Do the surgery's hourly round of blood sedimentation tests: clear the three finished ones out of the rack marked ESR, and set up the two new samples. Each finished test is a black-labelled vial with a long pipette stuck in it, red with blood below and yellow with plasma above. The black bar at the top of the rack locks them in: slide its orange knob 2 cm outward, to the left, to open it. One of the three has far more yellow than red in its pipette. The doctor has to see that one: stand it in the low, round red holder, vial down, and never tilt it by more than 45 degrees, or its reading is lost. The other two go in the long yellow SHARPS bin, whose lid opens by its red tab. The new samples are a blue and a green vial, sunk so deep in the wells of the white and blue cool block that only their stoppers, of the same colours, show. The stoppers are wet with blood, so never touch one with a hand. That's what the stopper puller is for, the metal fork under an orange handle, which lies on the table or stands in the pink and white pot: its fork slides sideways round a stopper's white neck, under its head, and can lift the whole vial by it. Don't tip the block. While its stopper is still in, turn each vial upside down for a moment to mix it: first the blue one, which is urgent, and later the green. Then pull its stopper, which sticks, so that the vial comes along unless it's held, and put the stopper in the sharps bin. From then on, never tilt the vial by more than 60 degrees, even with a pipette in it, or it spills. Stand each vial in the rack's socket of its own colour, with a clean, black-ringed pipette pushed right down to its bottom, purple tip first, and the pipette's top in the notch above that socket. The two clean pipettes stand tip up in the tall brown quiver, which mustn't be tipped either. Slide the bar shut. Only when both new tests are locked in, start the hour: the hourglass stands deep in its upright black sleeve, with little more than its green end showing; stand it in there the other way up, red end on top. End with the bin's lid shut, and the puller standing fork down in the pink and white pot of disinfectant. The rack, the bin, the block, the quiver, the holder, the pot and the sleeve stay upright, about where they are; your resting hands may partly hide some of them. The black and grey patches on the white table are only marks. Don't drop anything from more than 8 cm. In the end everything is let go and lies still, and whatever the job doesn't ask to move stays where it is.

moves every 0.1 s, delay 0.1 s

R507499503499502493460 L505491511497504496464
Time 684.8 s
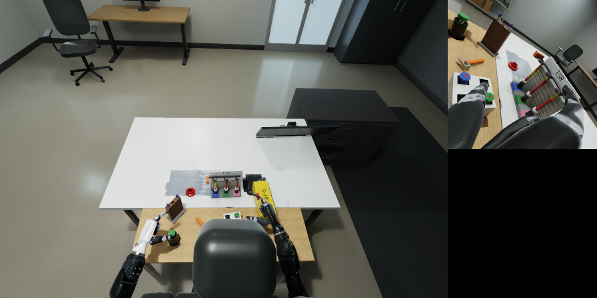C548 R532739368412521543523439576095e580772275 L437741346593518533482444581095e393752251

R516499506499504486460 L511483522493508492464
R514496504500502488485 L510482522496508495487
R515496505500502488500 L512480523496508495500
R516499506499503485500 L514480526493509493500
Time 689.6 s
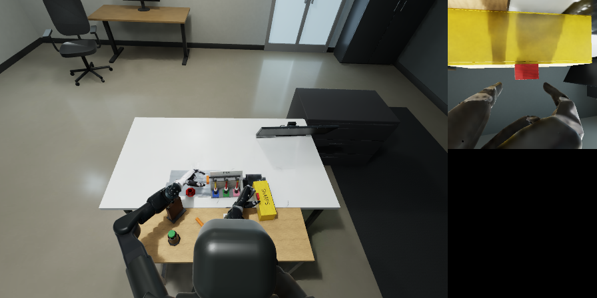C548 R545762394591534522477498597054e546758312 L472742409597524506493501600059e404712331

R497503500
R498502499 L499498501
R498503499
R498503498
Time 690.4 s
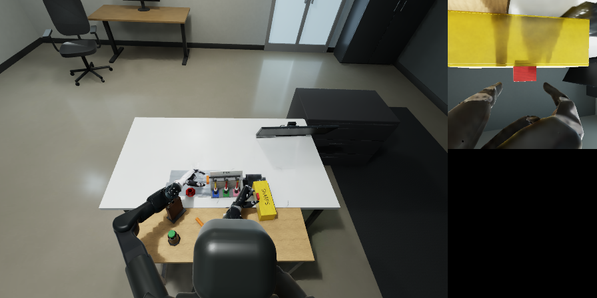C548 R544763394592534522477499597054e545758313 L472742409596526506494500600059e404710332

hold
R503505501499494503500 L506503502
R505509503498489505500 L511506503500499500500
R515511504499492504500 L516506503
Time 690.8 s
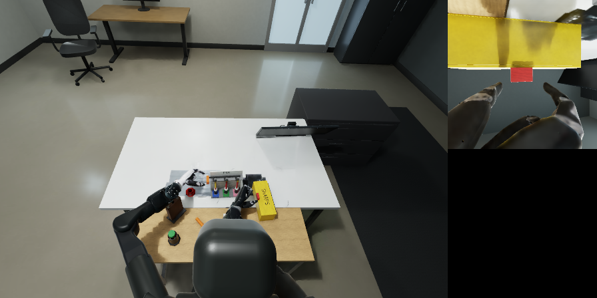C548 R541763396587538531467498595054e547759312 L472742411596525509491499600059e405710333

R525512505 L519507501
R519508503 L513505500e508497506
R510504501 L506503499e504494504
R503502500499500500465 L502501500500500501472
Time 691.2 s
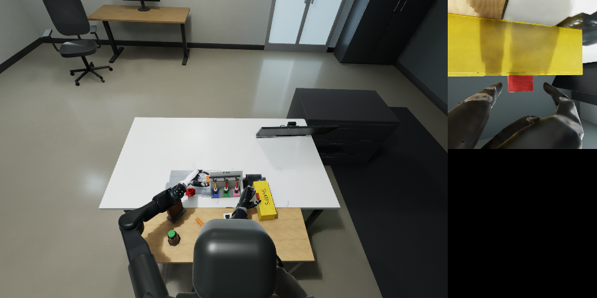C548 R547766396587538532466498594054e552761310 L478744410597525507492501600059e408711334

R502501500499500500465 L501499500501500500472
R503501500500500500487 L500500500500500500489
R503501500500500500493
R503501500500500500493
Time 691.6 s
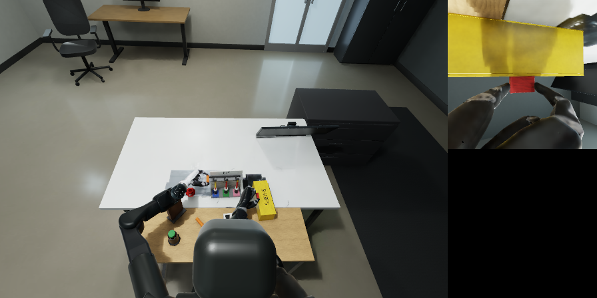C548 R547766396586539532466499594032e552761310 L478744410596525507492500600041e408710335

R502501500500500500493
L500500500500500500506
hold
R503493501499500508490
R503487501498500516490
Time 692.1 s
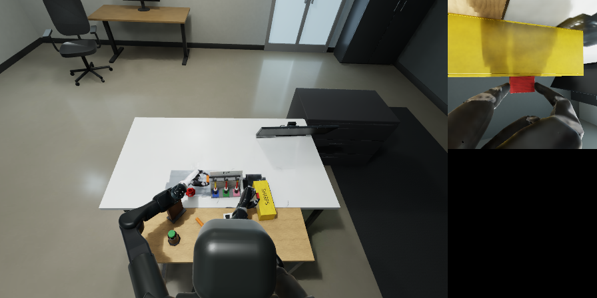C548 R547766396585542533465498594032e553760311 L478744410596525507492500600041e408710335

R505483501498501519490 L496500499
R506481501499502518490 L491500499
R508482501499502519490 L488501499e494491498
R509482501498501519490 L488500499e494489498
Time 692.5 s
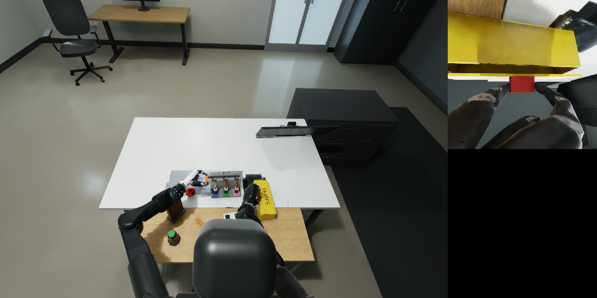C548 R549761397570564531466492594032e554759312 L476744410597525507492500600041e407709334

R510482502498501519490 L489501499
R511483502498502518490 L489501499
R512484502498502518490 L492501499
R513485501498502518490 L495501500
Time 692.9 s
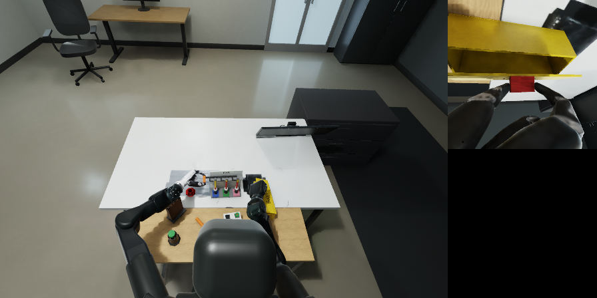C548 R552757397550582530469485594032e557757315 L473744410597525507493500600041e405707334

R514486502498501518490e521490511 L497500500
R515487502498501518490e526489510 L497499500
R519488502498502517490 L497500500e500493501
R520490503497502517490 L497500500e500492501
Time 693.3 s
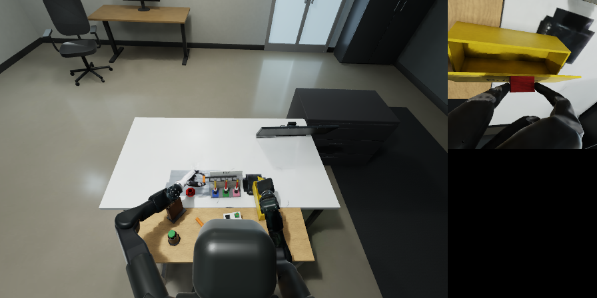C548 R555753397525593527473480594032e564754317 L473744410597524507493500600041e405707334

R520491503497502517490 L498501500500500502524
R520492503497502517490e529490504 L498500501500500501524
R520494502497502517490e533491502 L499499500500500500511
R523496502497502516490
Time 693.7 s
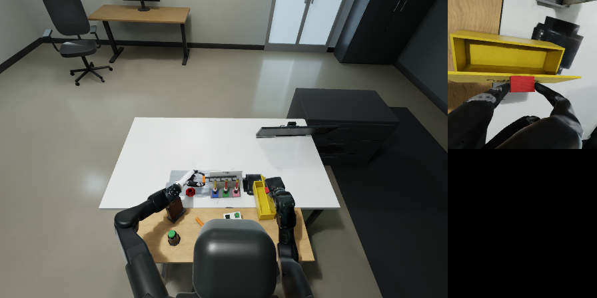C548 R560750398500597524479476595032e571752318 L471744410596526508492500600053e404705333

R522498502497502517490 L491495497
R521499503497502518490 L478490495500502501500
R521501503496502518490e528494495 L478486492501506504500
R520503503496502517490e531494493 L487485489501509508500
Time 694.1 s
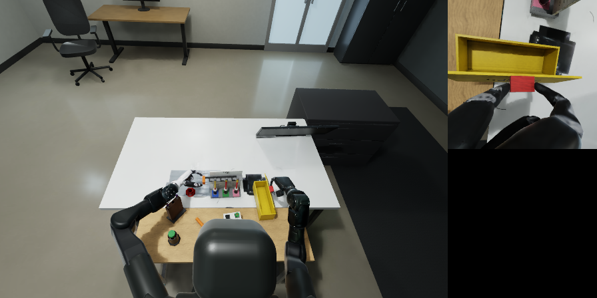C548 R566748399473594522486474596032e579750318 L466742408596528504496500600053e402702332

R523505502496502516490 L498482486502512510479
R522506501496502517490 L504480484502515512479
R515507500497502510490 L507480483502516512492
R507507500498501502490e516497493 L508479483502516512500
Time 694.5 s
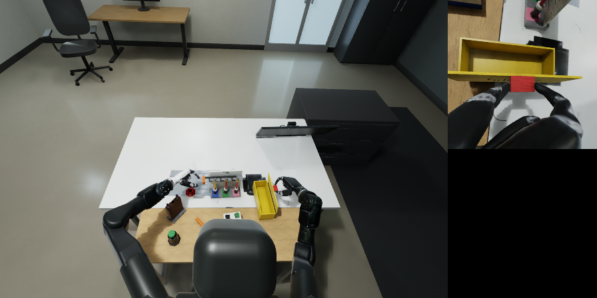C548 R573748399454586520493474596032e587748315 L466737402589543487515500599037e400693331

R501505499499500499531e517496493 L507480483502516512500
R501505499499500498540 L508480483502516512500
R500505497498500499521 L508480483502516512500
R497504496499499499507 L509479483502516512500
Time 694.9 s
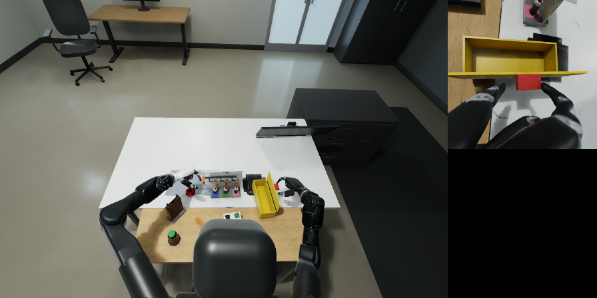C548 R574749399455587520493474596049e591747314 L468731395578556471533502594037e400686331

R496502497e511498495 L510480483502516512500
R497502498e513496495 L510480483502517512500
R499504498 L510480482502517512500
R501502498 L510480483503516512500
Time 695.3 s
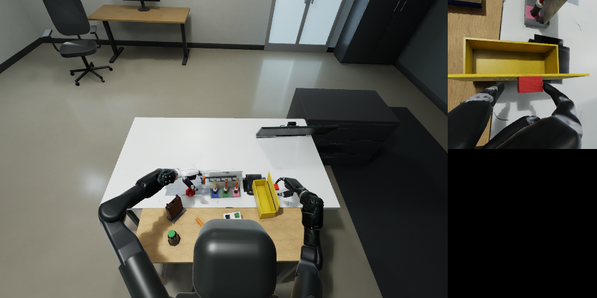C548 R573749399455587520493474596052e593747313 L470724387557569456554509584037e404676331

R499502498 L509481485503515511500
R498501499 L509484486502513509500
R498501499e509496497 L507488489501511508500e508492503
Re509496497 L505493493501507505500e504498502
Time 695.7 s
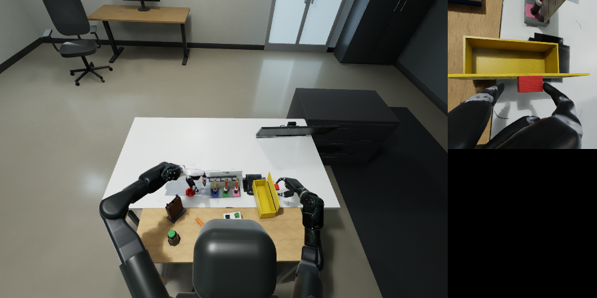C548 R572749399454587520493474596052e594747312 L472719382538577449566516573037e407670332

R502502499 L506494495501505503500
L503495494500505504500
L504494494501506504500
L505494494501506504500
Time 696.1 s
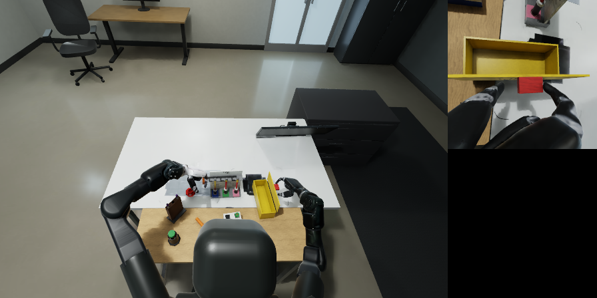C548 R573749399455587520492474596052e595746312 L473717380532579448570518569037e408669332

L504495494501506504500
L504494494501506504500
L502496495500504503500
L502498498500503502500
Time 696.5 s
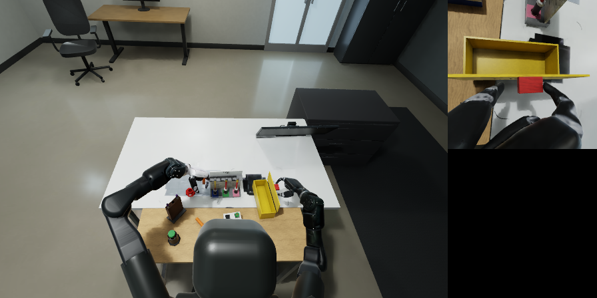C548 R573749399455587520492474596052e596746311 L474714378525581446573520565037e410667333

Re504498499
Re504498499 L501501499e499504501
Le498504501
hold
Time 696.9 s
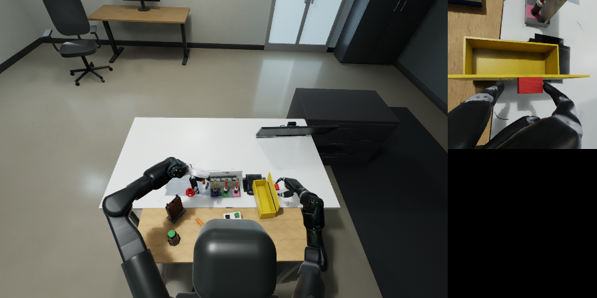C548 R573749399455587520492474596052e597746311 L475714377523581446574521563037e410667333

L500502499
hold
hold
hold
hold
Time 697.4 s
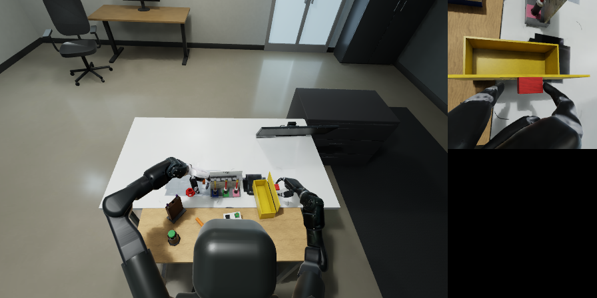C548 R573749399455587520492474596052e597745311 L475715377523581446574521563037e410667333

hold
R504487501
R508474502
R506470501502499498500
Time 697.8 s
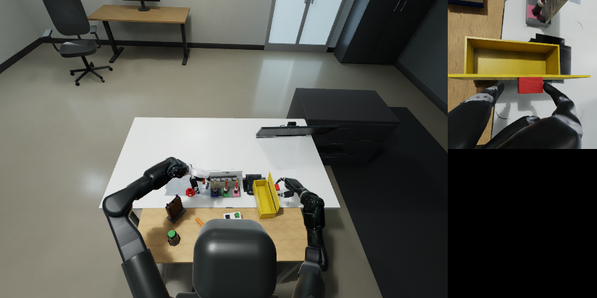C548 R574748397455588517492477597053e598744312 L475714377523581446575521563037e410667333

R502469501506498496500
R493478496509496492480
R488485491511495489480e508501493
R481491488513493486490e507504490
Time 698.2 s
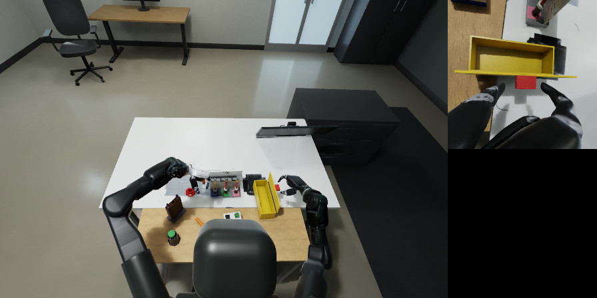C548 R571741396462590522484470594037e600742312 L475714377523581446574521563037e410667333

R481494487514493485500
R480494487514493486500
R478495488514493486500
R477496490514492486500
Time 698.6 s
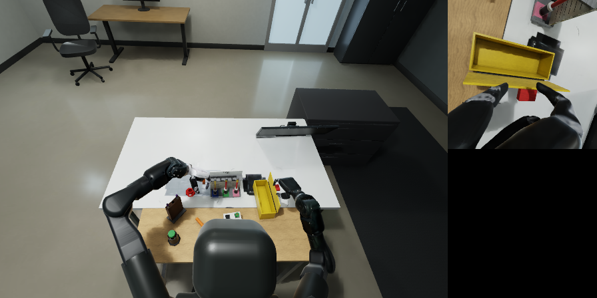C548 R565740391480592535470461587037e601744308 L475714377523581446574521563037e410667333

R475497492513492486500
R475498494513492487500
R473498494514491487500
R474499496514491487500
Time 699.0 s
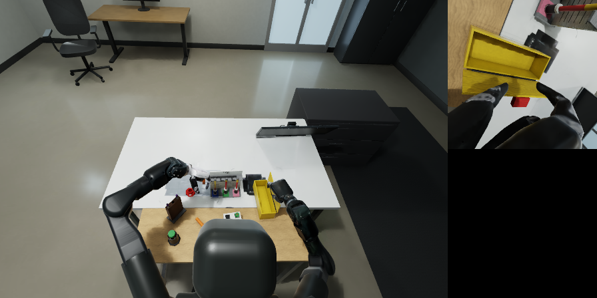C548 R558741389496588548452456576037e601746306 L475714377523581446574521563037e410667333

R473500497513491487500
R474500498513492487500
R473500499513491487500
R473502501513491487500
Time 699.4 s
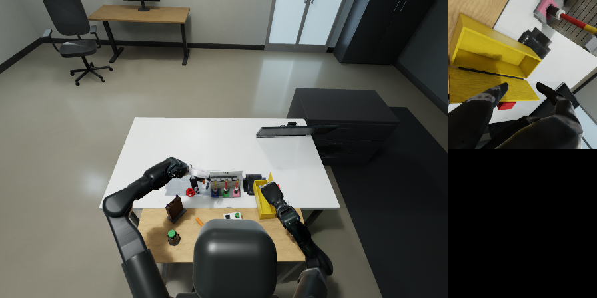C548 R550743389508578562436457563037e599748306 L475714377523581446574521563037e410667333

R474503503513492487500
R473504504513492487500
R473505505512491487500
R473507506512491487500
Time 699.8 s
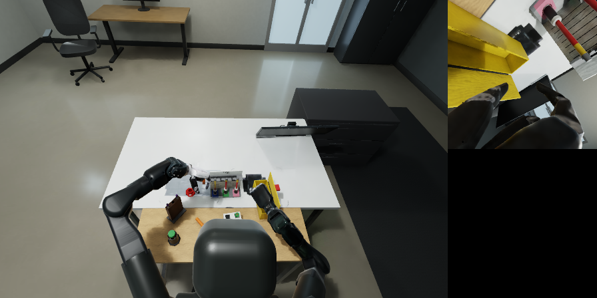C548 R541746391517564575421463549037e596750307 L475714377523581446574521563037e410667333

R474507508512492487500
R473508509512492487500e495494511
R473507510512491487500e495492513
R475506512513491486500
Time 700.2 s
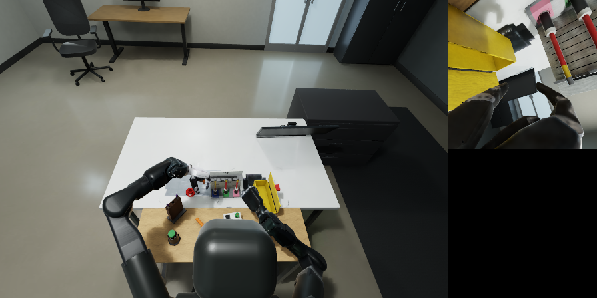C548 R532752394520549585410474536037e594750309 L475714377523581446574521563037e410667333

R476506514513492486500
R476507514512493488500
R477506512510493490500
R480503510508494492500
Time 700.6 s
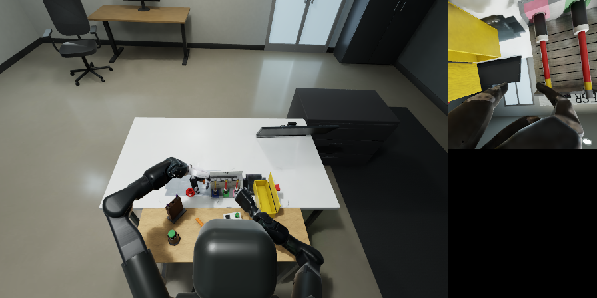C548 R526756399520531593404488525037e591749312 L475714377523581446574521563037e410667333

R487497507505496496500
R488496506505497498500
R489496506506497497500
R488499505504497496500
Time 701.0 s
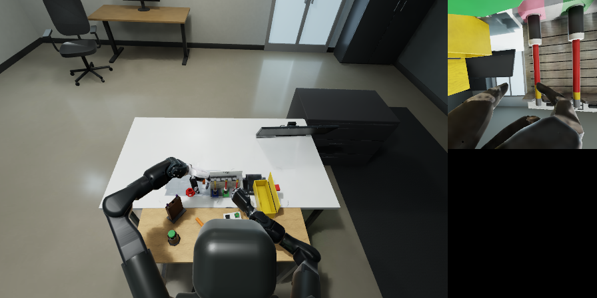C548 R524758402519525595403493521037e589749314 L475714377523581446574521563037e410667333

R489498505504497497500
R489496506505496497500
R489497505504496497500
R490497505504497497500
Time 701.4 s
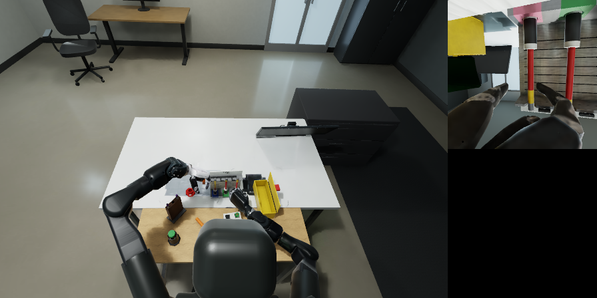C548 R521760403518520596402498518037e587748315 L475714377523581446574521563037e410667333

R491495504504498499500
R493494502
R494493501
R494493501
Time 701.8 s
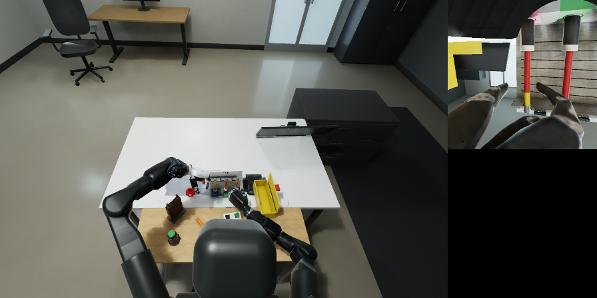C548 R521760404517518597402499518037e586748316 L475714377523581446574521563037e410667333

R495493501
R495493501
R496494501
R497497500
R499498500
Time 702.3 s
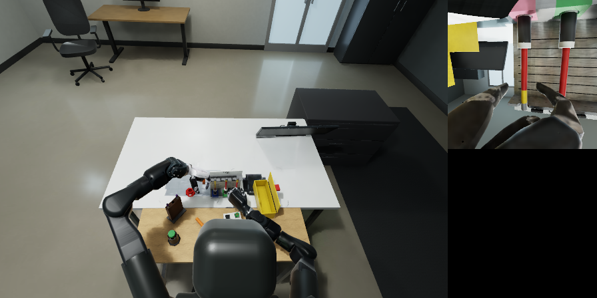C548 R519759404516517597401499517037e586748316 L475714377523581446574521563037e410667333

hold
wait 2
R502501509
R503502518
R504503524
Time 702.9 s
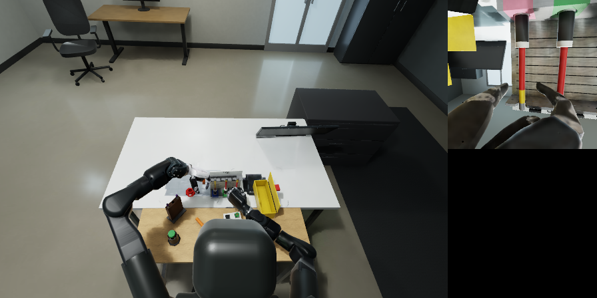C548 R520759407515517597401500516037e585747317 L475714377523581446574521563037e410667333

R503502524
R501500515
R500499506
R498499501499500501471
